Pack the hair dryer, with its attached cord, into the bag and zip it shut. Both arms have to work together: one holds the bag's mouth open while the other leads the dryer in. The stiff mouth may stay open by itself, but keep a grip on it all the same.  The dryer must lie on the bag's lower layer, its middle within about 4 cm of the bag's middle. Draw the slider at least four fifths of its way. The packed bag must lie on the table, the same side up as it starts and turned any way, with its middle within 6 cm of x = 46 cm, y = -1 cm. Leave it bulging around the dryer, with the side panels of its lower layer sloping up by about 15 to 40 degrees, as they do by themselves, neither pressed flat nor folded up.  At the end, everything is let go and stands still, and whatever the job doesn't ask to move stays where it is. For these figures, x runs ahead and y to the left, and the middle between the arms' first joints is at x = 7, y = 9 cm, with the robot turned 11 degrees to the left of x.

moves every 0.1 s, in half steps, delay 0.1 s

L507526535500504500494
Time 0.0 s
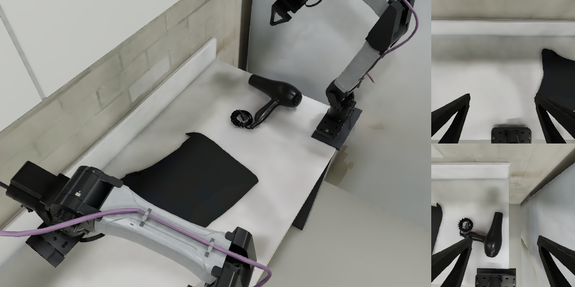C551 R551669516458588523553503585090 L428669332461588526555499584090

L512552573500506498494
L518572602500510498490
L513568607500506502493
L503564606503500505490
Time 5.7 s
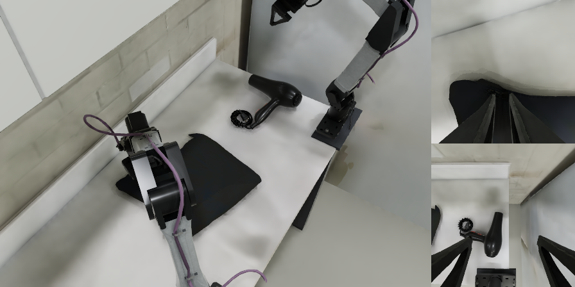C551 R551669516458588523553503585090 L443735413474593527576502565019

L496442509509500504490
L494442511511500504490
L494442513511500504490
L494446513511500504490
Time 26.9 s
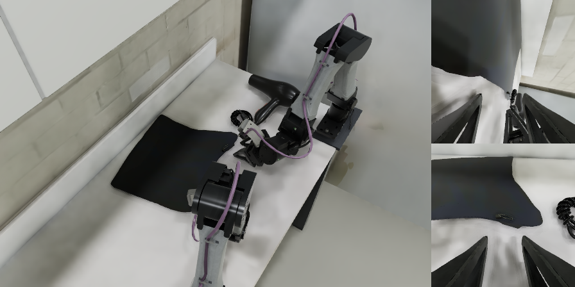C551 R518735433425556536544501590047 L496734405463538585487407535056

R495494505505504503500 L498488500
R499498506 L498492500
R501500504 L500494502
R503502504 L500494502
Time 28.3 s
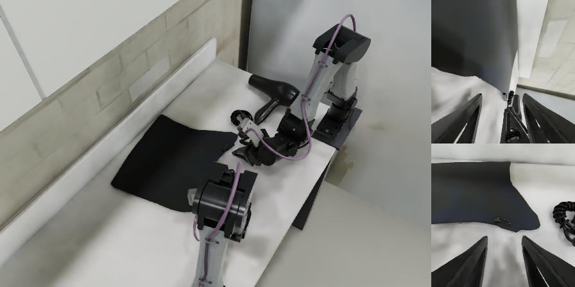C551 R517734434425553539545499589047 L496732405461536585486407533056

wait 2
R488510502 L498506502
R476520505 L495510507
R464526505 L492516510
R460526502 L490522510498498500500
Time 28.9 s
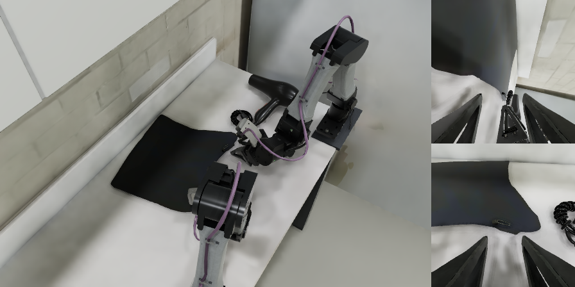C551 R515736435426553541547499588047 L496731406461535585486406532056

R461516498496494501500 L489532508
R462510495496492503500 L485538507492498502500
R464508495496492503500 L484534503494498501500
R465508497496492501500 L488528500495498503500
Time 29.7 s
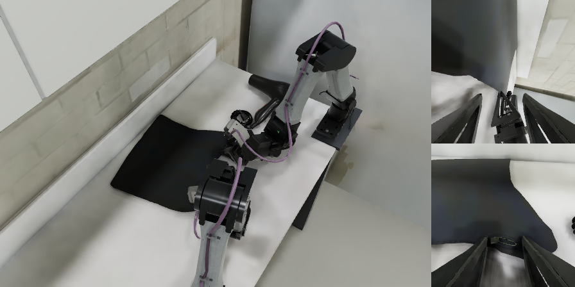C551 R507740439426553541547499588047 L496732408461534586485406530056

R494500489498494500460 L491522496493500504500
R494500489498494500460 L495516497
R496502493498496500474 L498506498
R497500495498498500481
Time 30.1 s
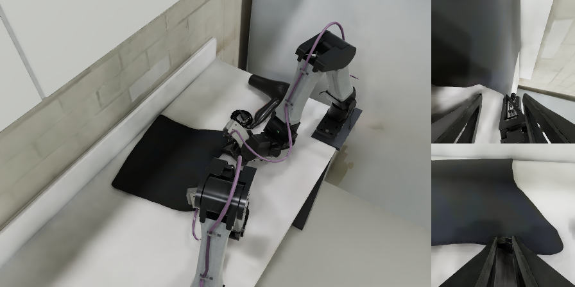C551 R507740438425553539546499589020 L495735408460536585486407533056

R497500495498498500481
R499500494498498500481
R499500496
R499500496
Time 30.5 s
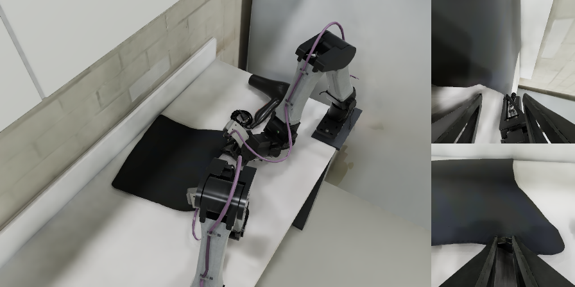C551 R506740438425553539546500589020 L495735408461536585486407533056

hold
hold
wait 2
L488500502
L477502507
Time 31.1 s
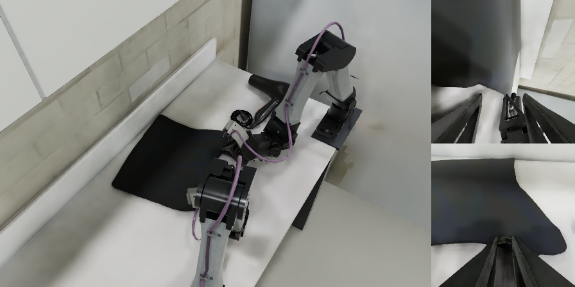C551 R506740437425554538545500589020 L495735408461536585486407533056

L469500510
L470500512
L474500515
L474500515
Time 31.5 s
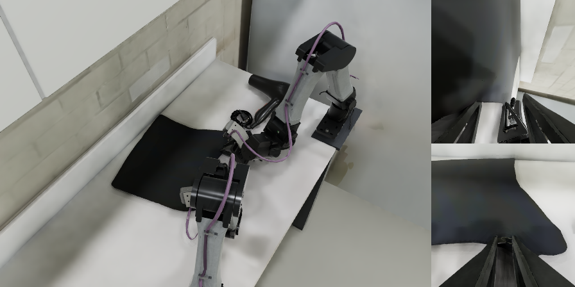C551 R506740437424554538545501589020 L490736409460536584485407533056

L480500512
R503502504 L487500509
R503502504 L485490507
R503502504 L483480507
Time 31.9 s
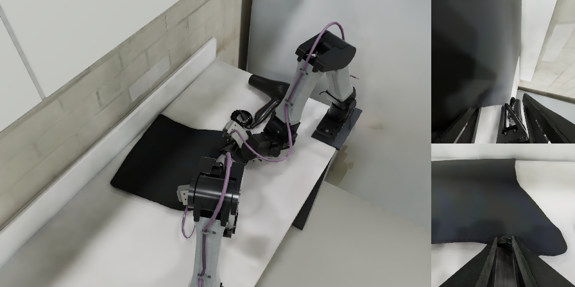C551 R506739437424553537545502589020 L488736410462536585485407533056

R503502504 L484466509
R503502504 L482454510
R503502504 L480438510507494505500
R503502504 L480422512513494506500
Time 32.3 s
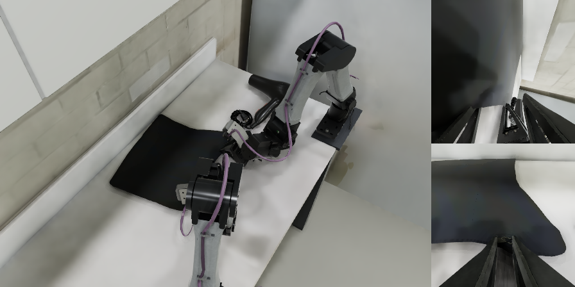C551 R506739437424553537545502589020 L488735410463539584486408537056

R503502505 L484406511526494509495
R505502505505498497490 L487392509535494511495
R505502505507498496490 L489380506546494515490
R505502505507498496490 L491368504554492516490
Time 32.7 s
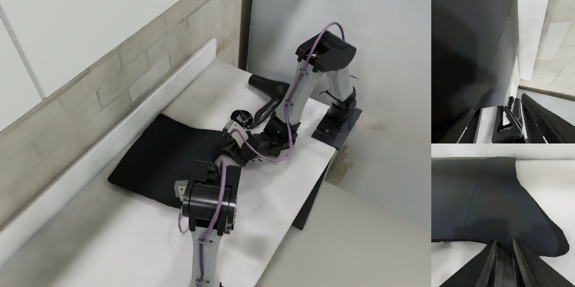C551 R505739436424553537546504589019 L487730410463536585490407535051

R505504507507498496490 L495364503558492517490
R505504507507498495490 L496364503558492515490
R505504507507498495490 L497388505549492509490
R505504505 L496418501534494506490
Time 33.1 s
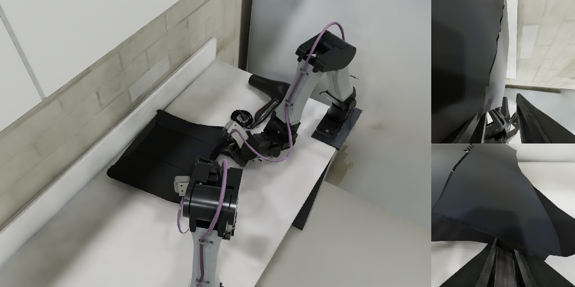C551 R505739437423552537545501589019 L487718410460517590497402517036

R504506501 L495450497521496502490
R504506499 L497468496513496502490
R504506499 L499474496510496500490
R504506499 L499478496508498500490
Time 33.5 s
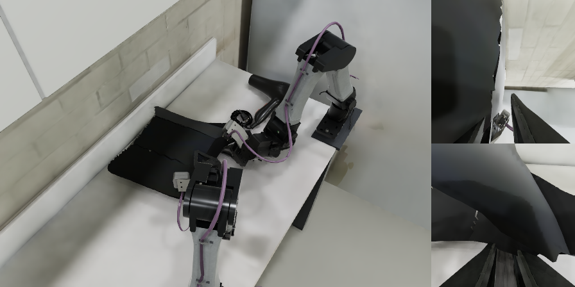C551 R505739437424552538544500590019 L486712411459509591498400509022

R504506499 L499482496506498501490
R504506499 L499486496504498499492
R504506499 L499490496504498499494
R504504499 L499498496500498500495
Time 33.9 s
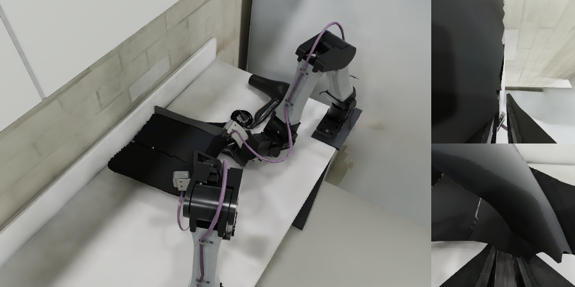C551 R505739437424552538545500590019 L486710411458505591498400505010

R504504501 L499504496498498500495
R502504502 L499508496496500501495
R502504502 L497508496496500501505
R502504502 L497510496
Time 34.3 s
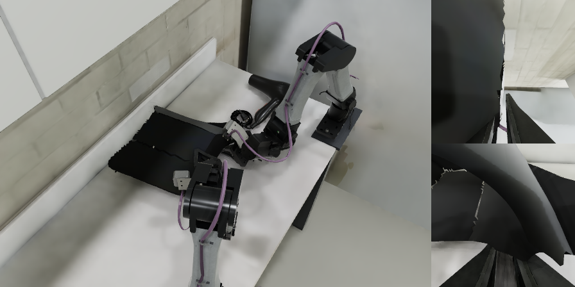C551 R506739437424553538545501589019 L486708411458504591498400503010

L498510498
L498510498
L498510498
L500510498
L500510498
L500510498
L500510498
L500508498
L500508498
L500508500
L500508500
L500508500
L500508500
L500506500
L500506500
L500506500
L500504500
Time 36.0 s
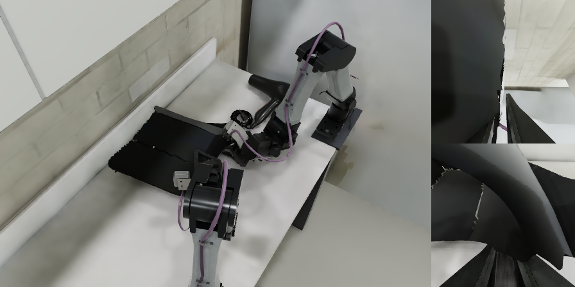C551 R506739436424553537544502590019 L486709411458504591498400504010

R502500502502502500518
R502500502502502500518
R500500502502502500515
R493492497
R493492497 L500496502
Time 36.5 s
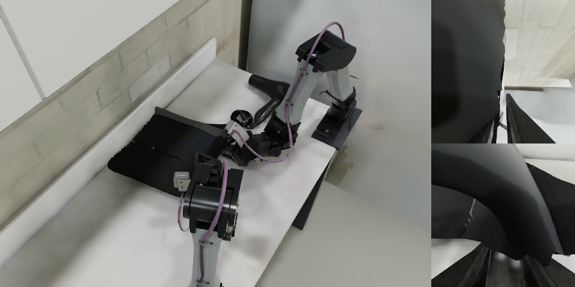C551 R507740437425554538544499590036 L486710410459506591498400506010

R493492497 L500496502
R513490485 L500496502
R536486477 L500496502
R556468473 L500496502
R570448474 L498494502
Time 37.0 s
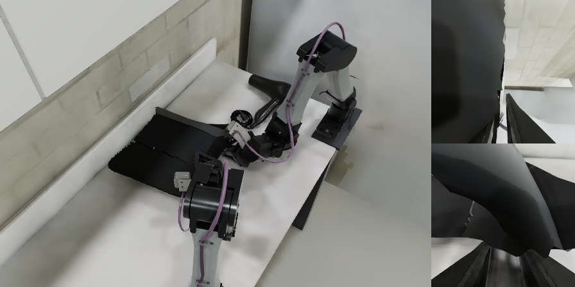C551 R509740436426555538545499589036 L487710410459506591498400506010

R575422508491508496518 L498492502
R569398531478516494518 L501488504
R565382550467520490527 L501486504
R569388560464522485518 L503486505
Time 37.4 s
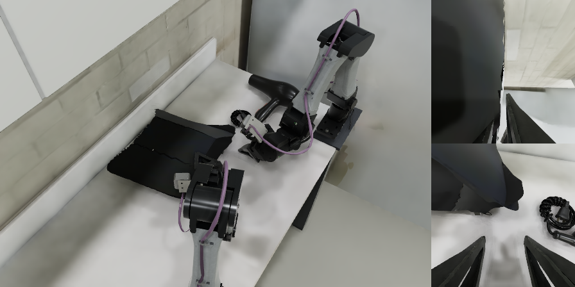C551 R523732439432562540546494588057 L486711410458507590499400508010

R577414568467520478526 L501486506
R586434573468518474517 L501488504
R588454574470516473511 L503488504
R589466576473512477500 L503488505
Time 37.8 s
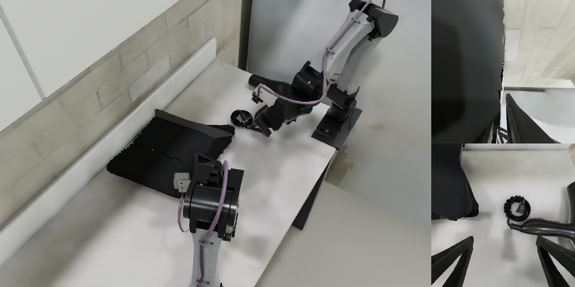C551 R536718453446575538557499582087 L486711410458507590499400507010

R587482577474510481500 L505490505
R585494579475506485500 L505492505
R581502578475502487500 L503494504
R574504577477500488500 L503494504
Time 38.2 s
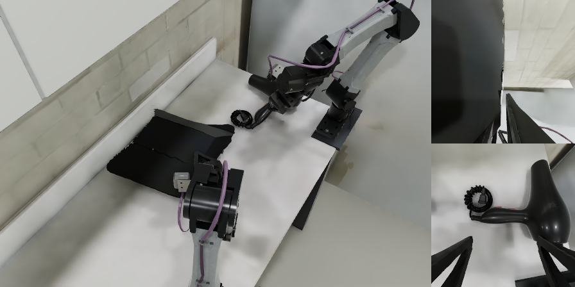C551 R553716471463586535567499574089 L486710410458506590499400506010

R558502564480494492500 L503498504
R543500555483488495500
R517494535486482501500
R499492525491478506500
